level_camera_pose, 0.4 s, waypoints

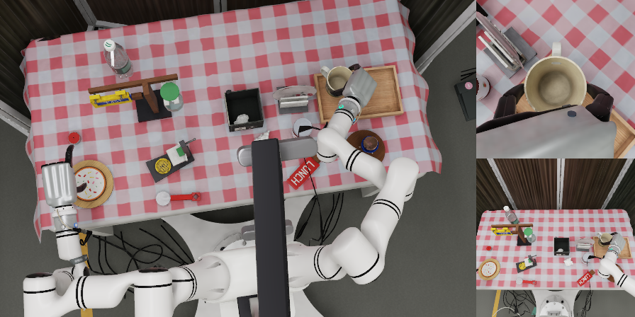R 308 1696 526, -38 87 32, 62 -2 78, 80, tips 3 53 131, 4 149 138, -8 89 82, -26 88 79, -46 93 78. L -440 1599 255, 17 81 56, -21 -52 83, 103, tips -4 36 131, -5 155 139, 9 85 83, 27 86 78, 45 93 75. Camera 1814, 0 99 17, 100 0 0
R577924381462587532562498578080t500500500i500500500m500500500r500500500l500500500 L390900314517581556479448583103t500500500i500500500m500500500r500500500l500500500

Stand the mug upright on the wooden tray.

R576932381461587532562499578034t500499500i500499500
